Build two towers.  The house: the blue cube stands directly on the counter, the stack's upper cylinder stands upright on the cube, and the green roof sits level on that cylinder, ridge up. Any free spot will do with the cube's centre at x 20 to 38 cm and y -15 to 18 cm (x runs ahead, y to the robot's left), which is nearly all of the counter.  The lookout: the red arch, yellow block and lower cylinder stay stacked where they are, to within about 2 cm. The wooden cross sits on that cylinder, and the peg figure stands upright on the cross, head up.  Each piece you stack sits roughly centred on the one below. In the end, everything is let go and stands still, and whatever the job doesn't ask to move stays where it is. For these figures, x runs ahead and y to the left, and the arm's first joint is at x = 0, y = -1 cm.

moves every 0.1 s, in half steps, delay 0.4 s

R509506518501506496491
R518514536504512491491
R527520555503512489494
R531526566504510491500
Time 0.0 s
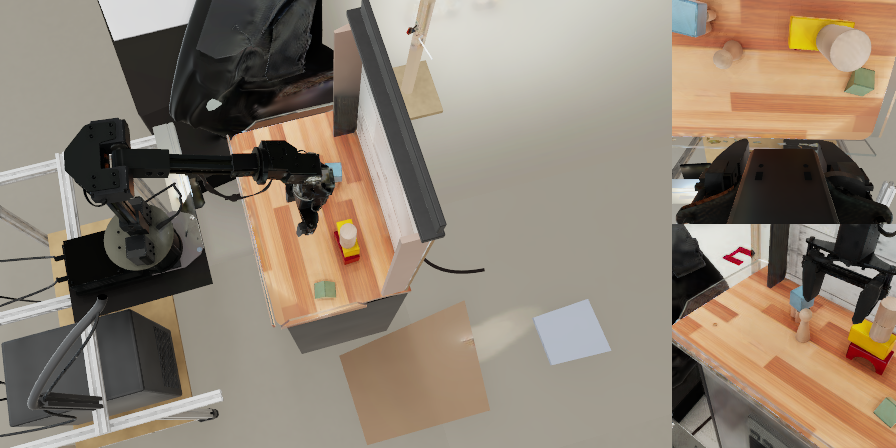C572 R483740331484598492467502594056

R527524561505508495500
R525526562505506495500
R529528567504508493500
R527528567504508493500
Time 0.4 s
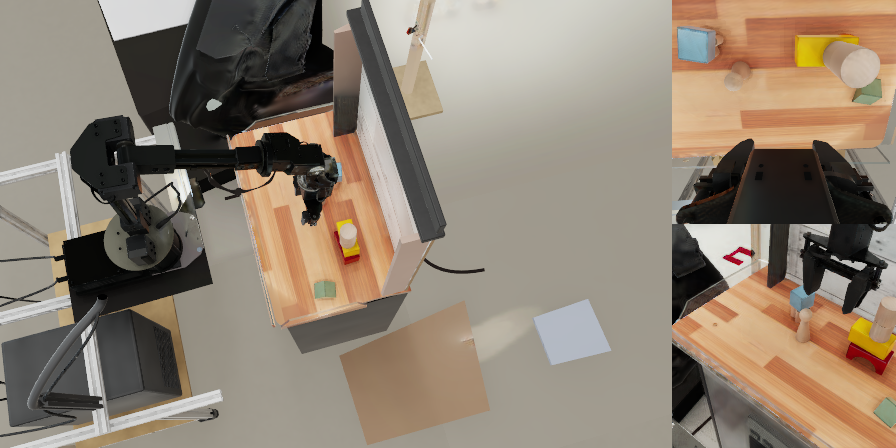C572 R487742338489599493476504597048

R523530560504508493500
R519528547503506495500
R515526539503506497500
R513522534503506497500
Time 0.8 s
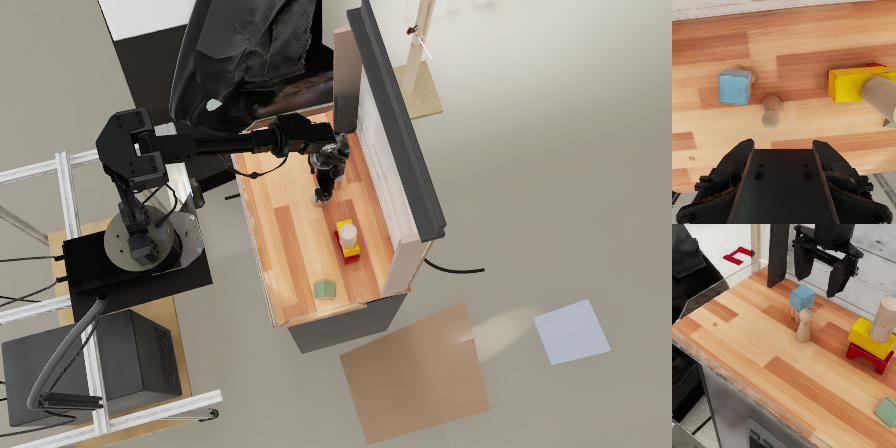C572 R492746348493600496482503598048

R510516528
R505512519501502498500
R504514514
R501518510503502497500
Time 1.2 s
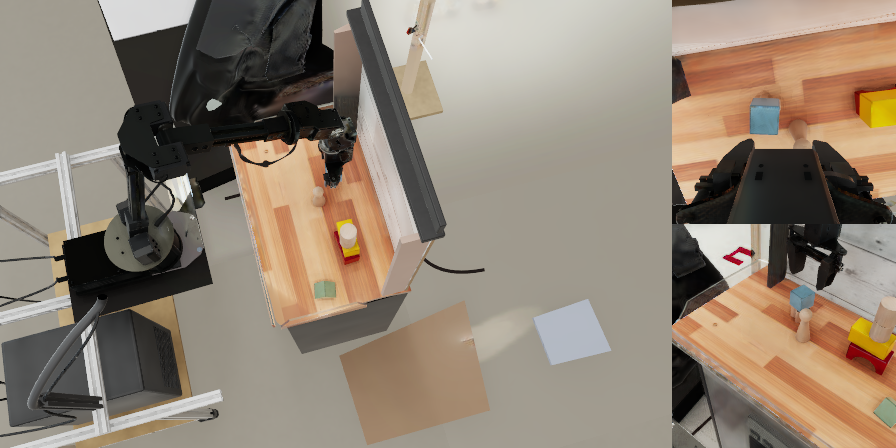C572 R496751357497600497487502599048

R500520508
R497520505502504499500
R493524506
R493522506500502500500
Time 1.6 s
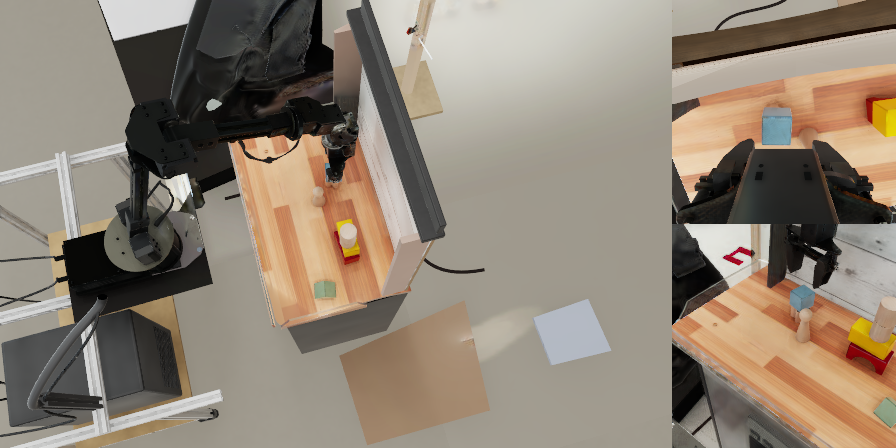C572 R498752359500600498488502599048

R495516505
R495512504
R496510501
R497508503
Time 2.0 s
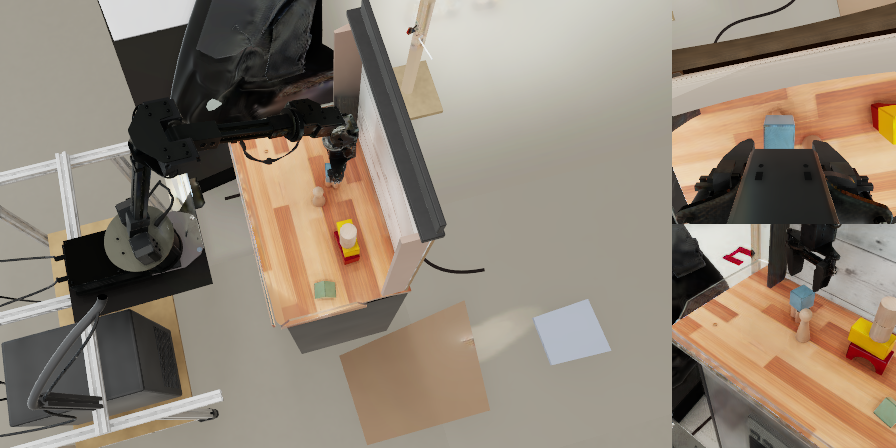C572 R498754360501600499490501600048

R495510504
R496508501
R498506501
R498504501
hold
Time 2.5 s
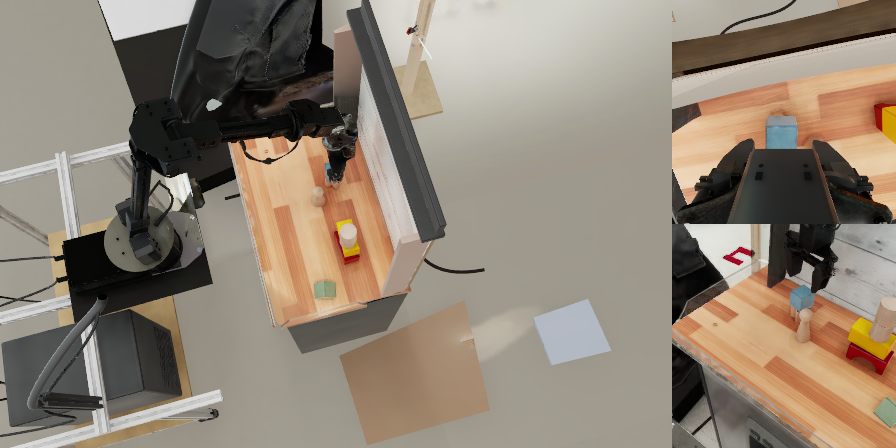C572 R498755360501600499490501600048

hold
hold
hold
R501520502
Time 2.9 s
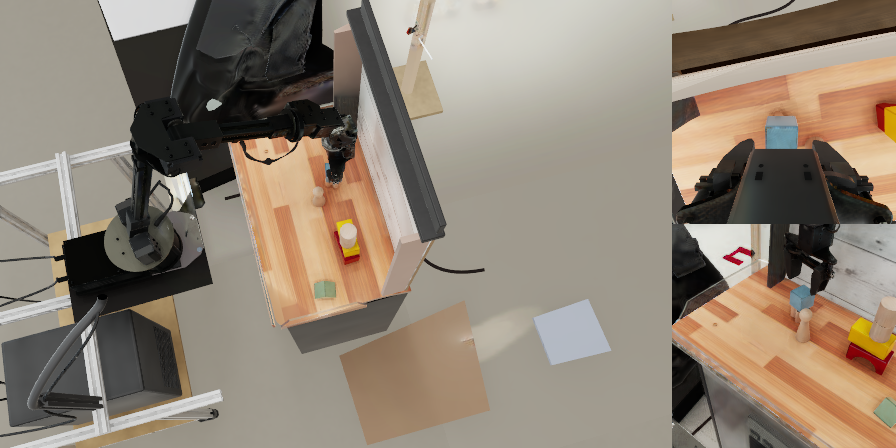C572 R498756360501600499490501600048

R499542504
R494552502
R496550501
R498526501501500502471
R498510499501500502471
R500498500500498500483
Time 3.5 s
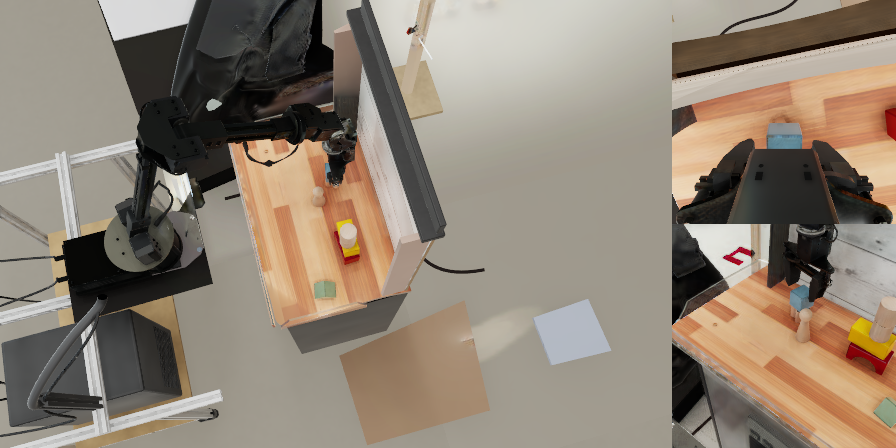C572 R498762361502600499490501600048

R501498502500498500490
R500498500500498500490
R502498499500500500490
R504474499
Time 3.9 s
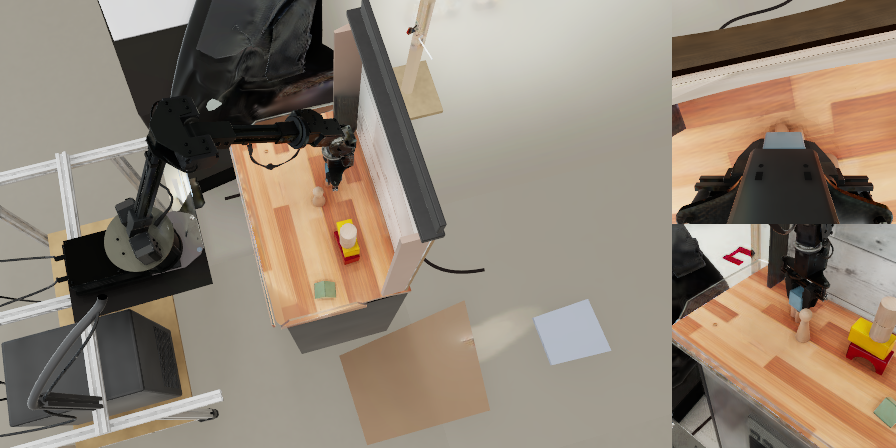C572 R497766361501600499491501600029

R505452496
R500432485499506498490
R495418474503510495490
R482438455501512496490
R474464435501514496490
R477484446500510500490
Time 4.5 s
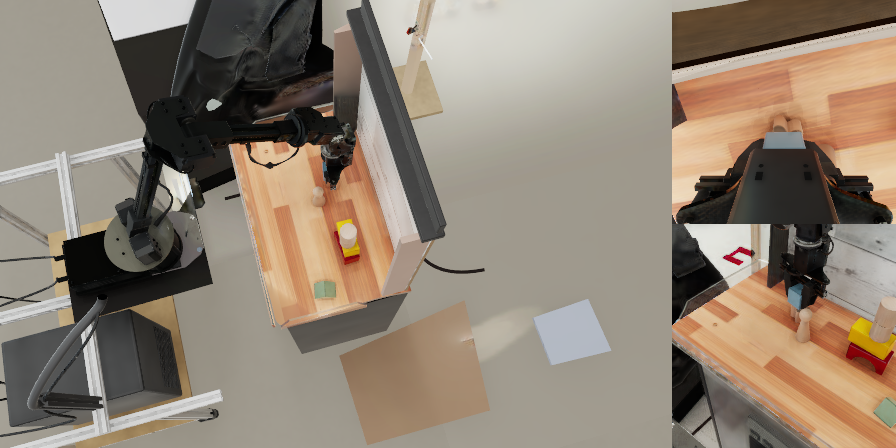C572 R496761360498600499491501600029

R480494450499508498490
R471508441499508498490
R467512434500508500490
R470514436499508498490
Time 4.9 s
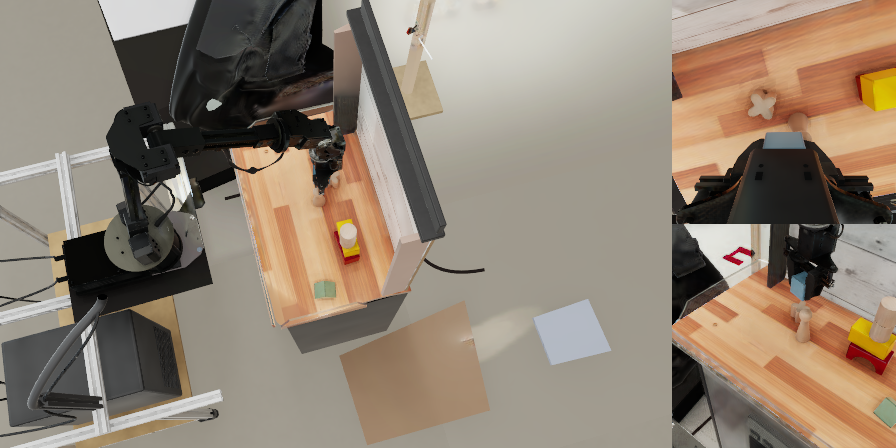C572 R491752352499600500499500600029

R470518436499508498490
R468518436499508498490
R474526445499508498490
R481530460499508498490
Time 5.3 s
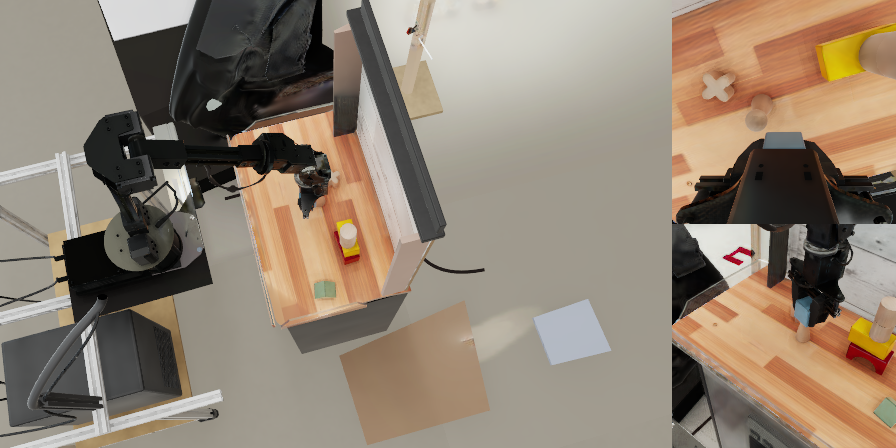C572 R485756341499600500504500600029

R483528469500506500490
R487522475
R490520478498504501490
R492514486
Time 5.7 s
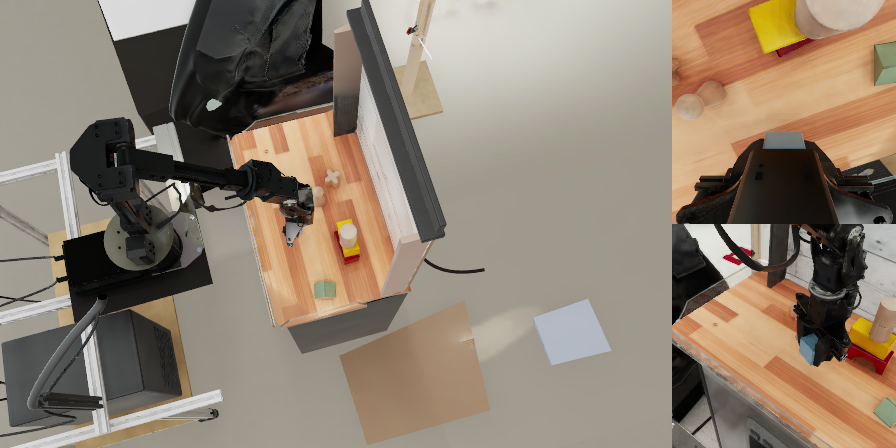C572 R479761331500600500509500600029

R495514491
R500514492
R498516492501504502490
R496516493
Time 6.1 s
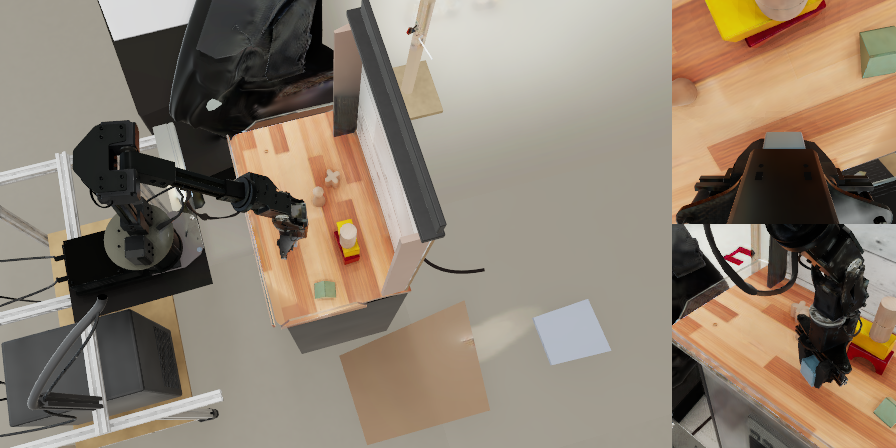C572 R477765328501600499511501599029

R498516494
R498514494
R496510495
R499504496
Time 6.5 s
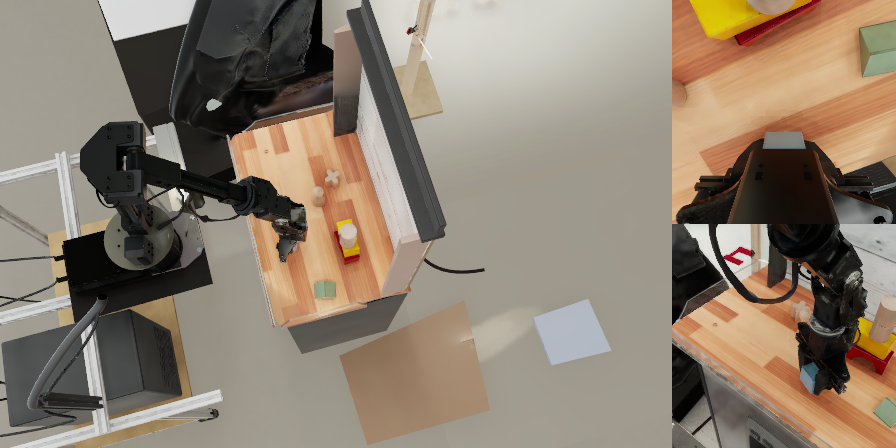C572 R477767327500600499512501599029

hold
hold
hold
hold
